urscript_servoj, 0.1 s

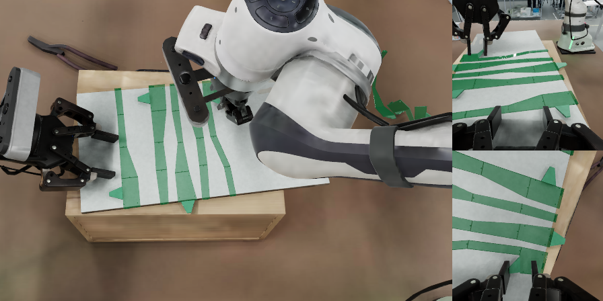R joints 41 4 12 -124 -14 140 -50, 382 -63 234, 24 9 -97, 89 37 26, 32. L joints -54 -13 8 -157 -106 142 139, 270 112 229, -1 -86 -50, -100 1 0, 57. Camera 0 1 917, 38 -10 -92, -2 -100 10
servoj([0.7155, 0.0747, 0.2021, -2.1724, -0.2454, 2.4501, -0.8677]) # right
rq_move(163) # right
servoj([-0.9372, -0.2328, 0.1477, -2.7383, -1.8512, 2.4732, 2.4317]) # left
rq_move(90) # left

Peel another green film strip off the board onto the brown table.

servoj([0.7131, 0.0707, 0.2031, -2.1591, -0.2362, 2.4349, -0.8770]) # right
rq_move(166) # right
servoj([-0.9387, -0.2245, 0.1417, -2.7449, -1.8260, 2.4955, 2.4193]) # left
rq_move(91) # left
